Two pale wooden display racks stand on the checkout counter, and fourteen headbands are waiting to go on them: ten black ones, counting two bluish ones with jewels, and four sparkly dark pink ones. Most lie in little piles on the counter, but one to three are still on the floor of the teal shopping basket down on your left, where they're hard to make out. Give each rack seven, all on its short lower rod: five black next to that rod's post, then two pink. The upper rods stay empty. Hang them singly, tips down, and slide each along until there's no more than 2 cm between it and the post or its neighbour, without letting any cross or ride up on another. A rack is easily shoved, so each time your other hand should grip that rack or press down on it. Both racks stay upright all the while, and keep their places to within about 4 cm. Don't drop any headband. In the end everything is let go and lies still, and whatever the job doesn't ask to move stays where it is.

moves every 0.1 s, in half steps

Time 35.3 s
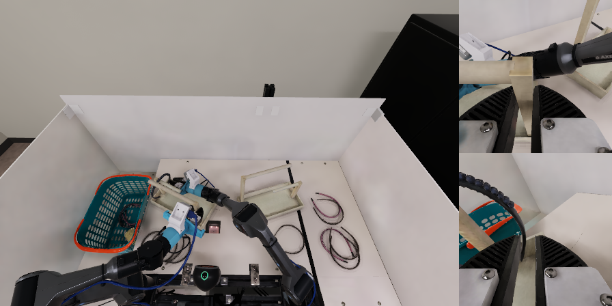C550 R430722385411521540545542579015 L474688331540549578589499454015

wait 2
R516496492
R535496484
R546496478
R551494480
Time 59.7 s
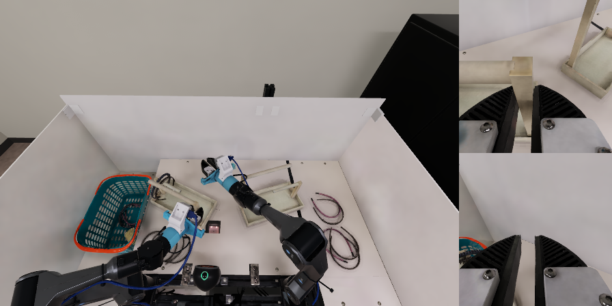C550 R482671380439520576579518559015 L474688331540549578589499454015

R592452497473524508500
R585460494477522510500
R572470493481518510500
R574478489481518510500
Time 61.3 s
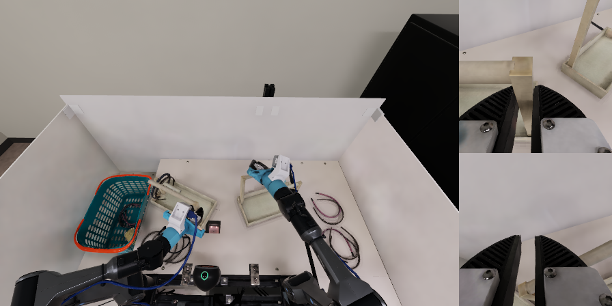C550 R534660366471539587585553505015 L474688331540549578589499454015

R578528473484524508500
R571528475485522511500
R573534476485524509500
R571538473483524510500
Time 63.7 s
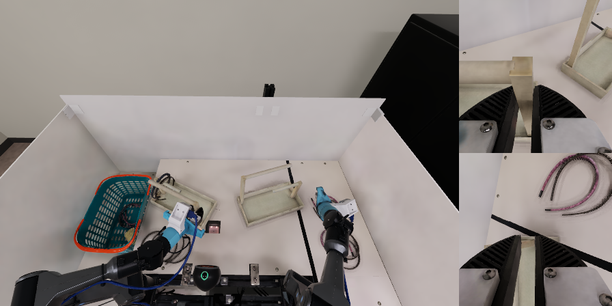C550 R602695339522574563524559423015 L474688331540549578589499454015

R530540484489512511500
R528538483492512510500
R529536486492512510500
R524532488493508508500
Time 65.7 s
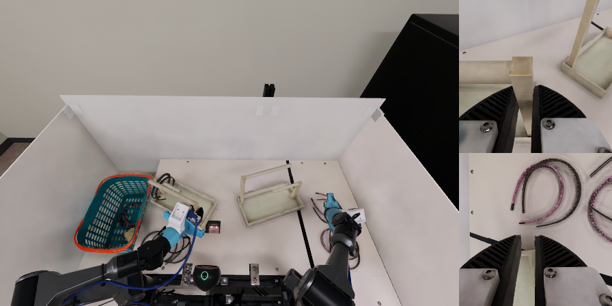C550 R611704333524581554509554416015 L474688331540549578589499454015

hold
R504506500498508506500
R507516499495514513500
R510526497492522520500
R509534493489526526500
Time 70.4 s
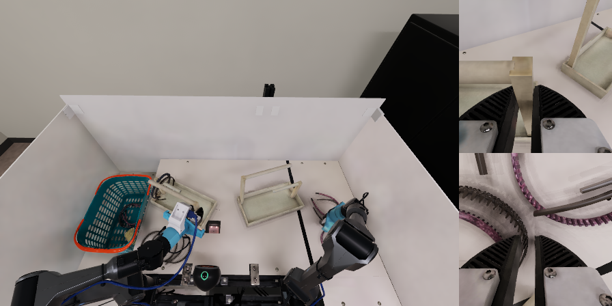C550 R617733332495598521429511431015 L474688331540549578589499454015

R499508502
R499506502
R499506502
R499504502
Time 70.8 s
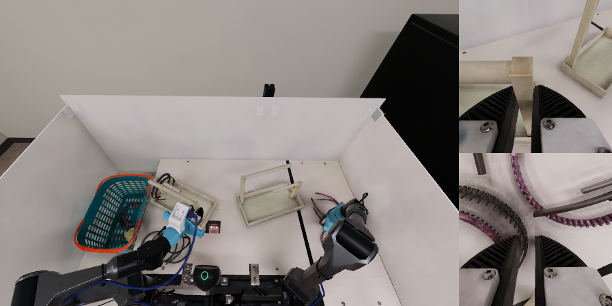C550 R617733333495598521428511431015 L474688331540549578589499454015

hold
hold
R501502498501500498486
R501500498501500498486
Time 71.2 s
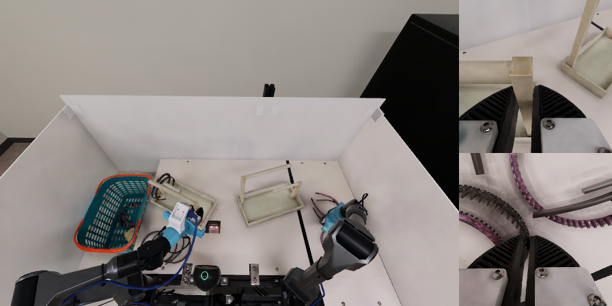C550 R616734333495597522428512431004 L474688331540549578589499454015

R500500500
hold
hold
hold
R500496500
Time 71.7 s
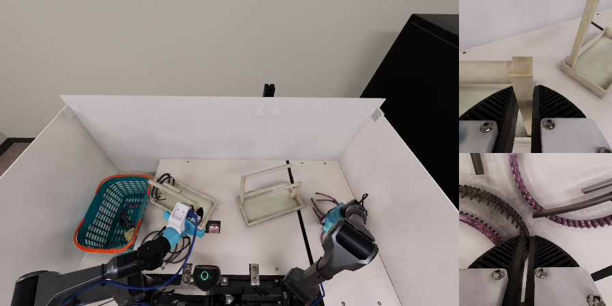C550 R617734333496597522428512432004 L474688331540549578589499454015

R500490500
R500486500
R500482500
R500476500
R502472501
R502468501
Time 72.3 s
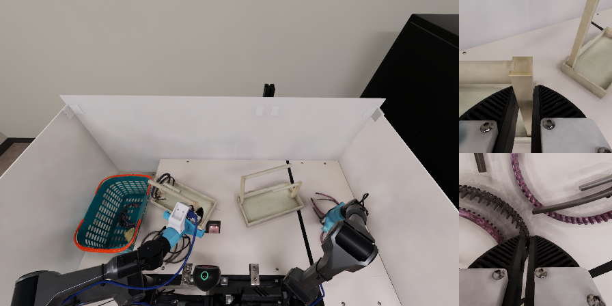C550 R616732333495597523428513431004 L474688331540549578589499454015

R504464502
R506460502
R506458502
R506456502
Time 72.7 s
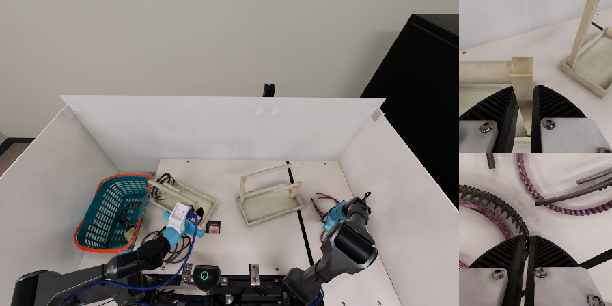C550 R616728333495597523428513431004 L474688331540549578589499454015

R504454500
R504464500
R504474500
R504484500
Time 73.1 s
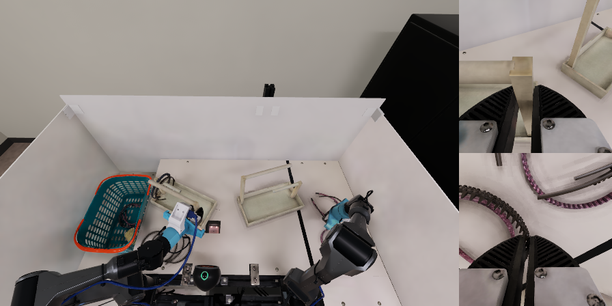C550 R616725333495597523429513431004 L474688331540549578589499454015

R504486500
R506486500
R506486500
R504488500
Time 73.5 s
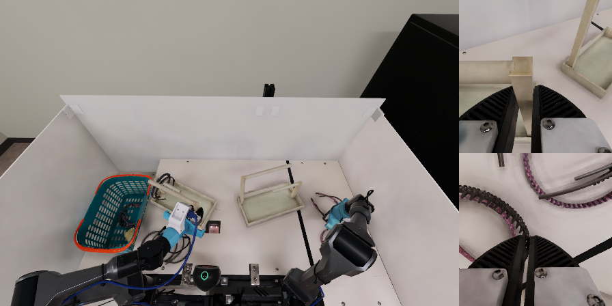C550 R617723333496597523429513431004 L474688331540549578589499454015

R502492501
R500496500
hold
hold
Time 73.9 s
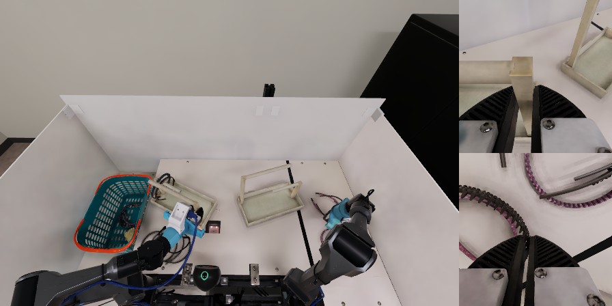C550 R617723333496597523428513431004 L474688331540549578589499454015

hold
R478482495503492497497
R457464489507484492497
R424444480513474488497
R400436476516464487497
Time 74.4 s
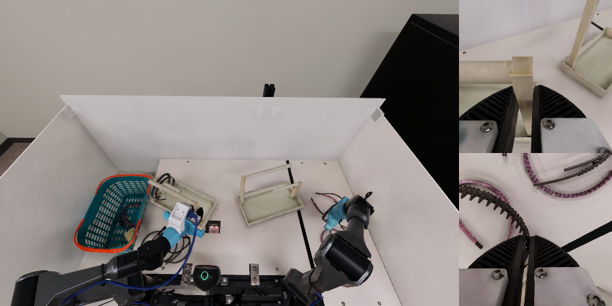C550 R611715331500596528435521427004 L474688331540549578589499454015

R388434478519460486497
R385434481519460484497
R386440488521460485497
R388444493521458487497
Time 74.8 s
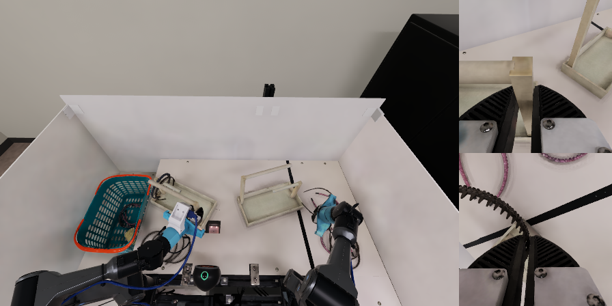C550 R593702327503592540456537418004 L474688331540549578589499454015

R399454500518460488497
R405462505517464490497
R424474506514470493497
R430476508513472495497
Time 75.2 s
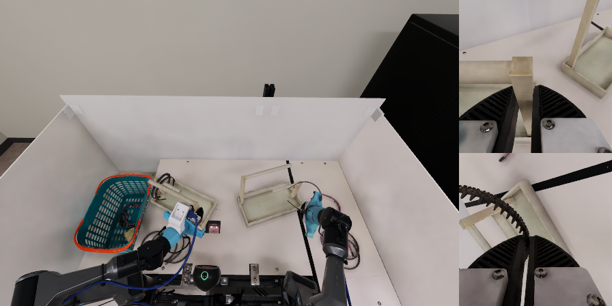C550 R579695328499587550475548416004 L474688331540549578589499454015

R429474510514472493497
R436478508514474493497
R435474512514474493497
R432472518516472492497
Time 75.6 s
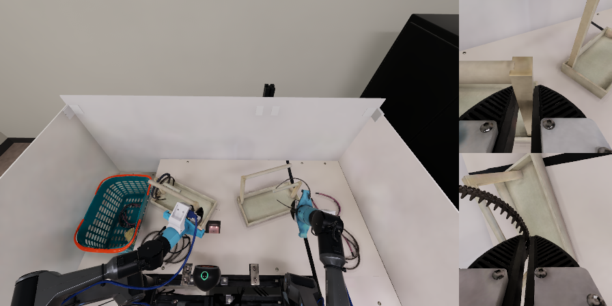C550 R568690329494584555491554416004 L474688331540549578589499454015

R439474518516474493497
R438466520520474493497
R432462524523470492497
R441462523520474493497
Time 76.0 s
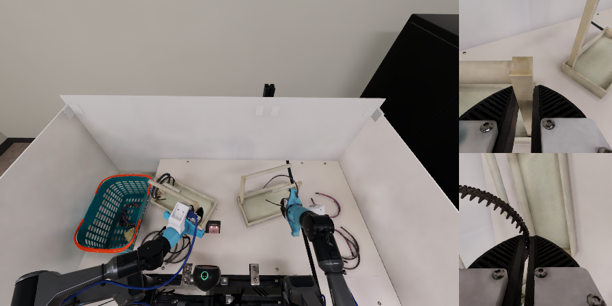C550 R557686331488579559507560421004 L474688331540549578589499454015

R438460524522472494497
R429458525523470492497
R436464524522474494497
R434462525522474494497
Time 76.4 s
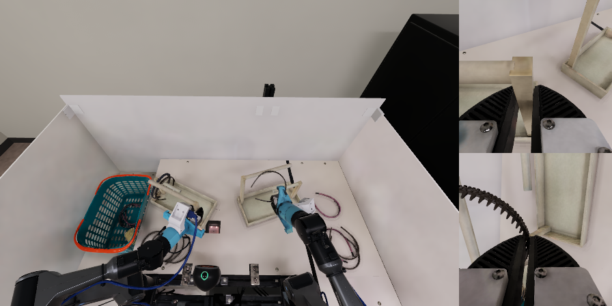C550 R548681333481574564521567429004 L474688331540549578589499454015

R429462527522472494497
R431468526519474495497
R428470529520472493497
R421472530520472493497
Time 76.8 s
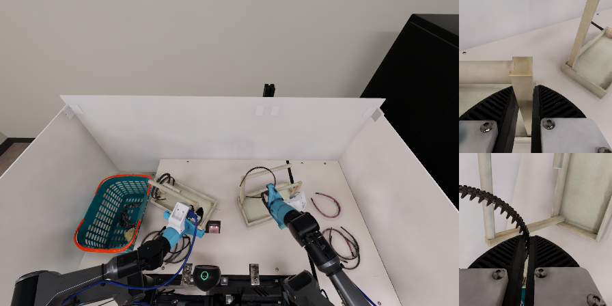C550 R538676336474568568533573440004 L474688331540549578589499454015

R424474527520472493497
R421474528520472493497
R414474530523472492497
R416474531522472494497
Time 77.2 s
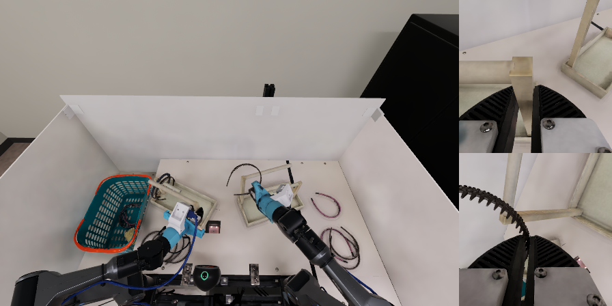C550 R526673339467564570545576453004 L474688331540549578589499454015

R413480534523472492497
R410484535521470491497
R411488533522472489497
R410492535522470489497
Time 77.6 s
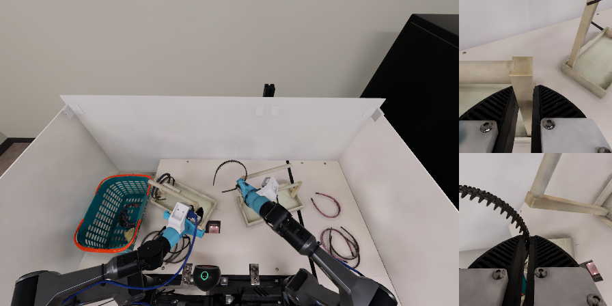C550 R514672345460559570555577467004 L474688331540549578589499454015

R407498538524470488497
R412500535523470490497
R412508535524468488497
R411512537526468489497
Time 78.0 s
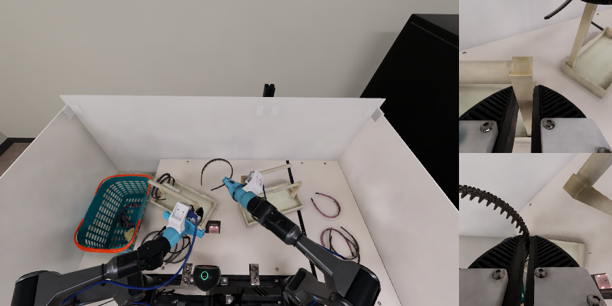C550 R502674351454554570563576483004 L474688331540549578589499454015

R425512530521472491497
R426518528523470492497
R421524528525466491497
R436518524521472496497
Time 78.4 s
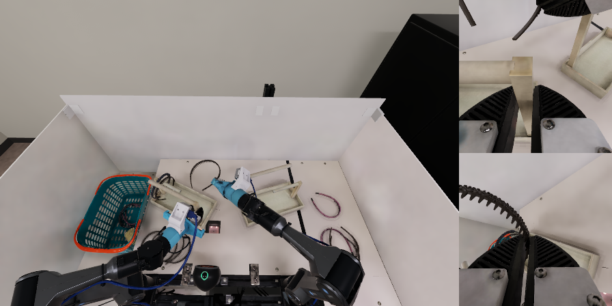C550 R491678356446550568568573501004 L474688331540549578589499454015

R442526526524472495497
R442534530526470494497
R441546532531468493497
R447556530533466492497
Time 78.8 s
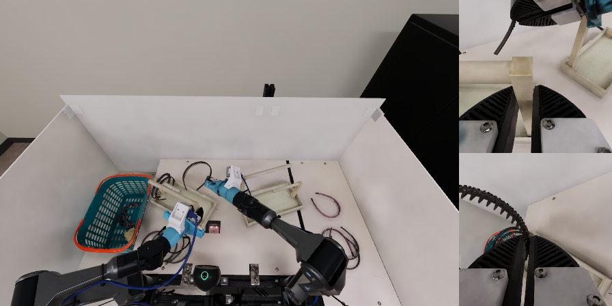C550 R483683362437543565570568522004 L474688331540549578589499454015

R458558528536468491497
R463556528535470493497
R468556521537468494497
R468558515537468494497
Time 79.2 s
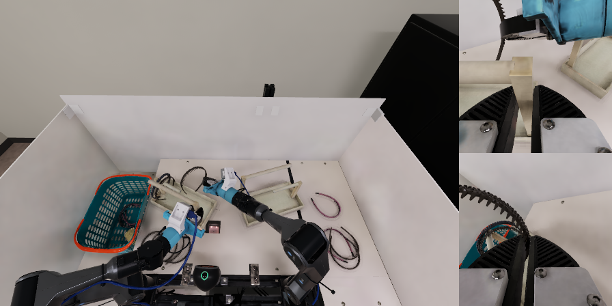C550 R478693368429535561567559545004 L474688331540549578589499454015

R470556505537468494497
R470554499536468495497
R470550494534470497497
R469546492534470497497
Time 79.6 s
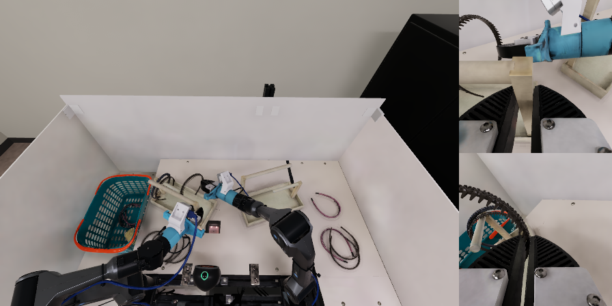C550 R473702370421528554560547565004 L474688331540549578589499454015

R466542488534470497497
R465534490532472500497
R471518492527478502497
R473510491523482503497
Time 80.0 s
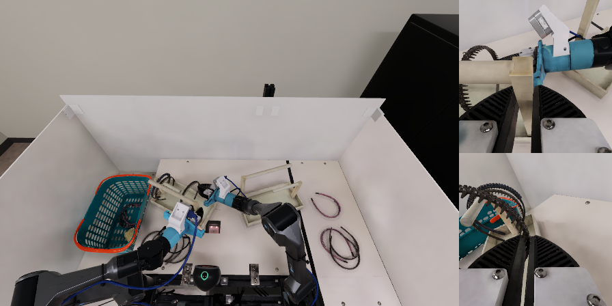C550 R469710369414523546551535578004 L474688331540549578589499454015

R475504492520484504497
R477504493518486503497
R481504494514488503497
R483502495514490503497
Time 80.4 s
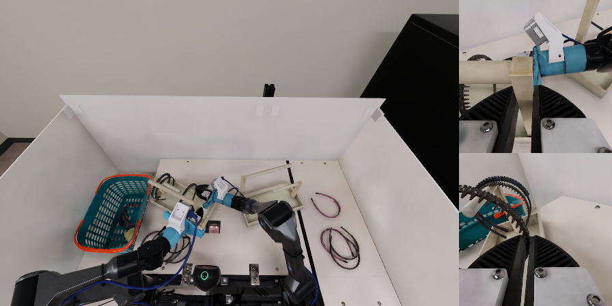C550 R465712368411520542546529584004 L474688331540549578589499454015

R483502495514490503497
R483502495514490503497
R483502493511490505497
R487498495507494505497
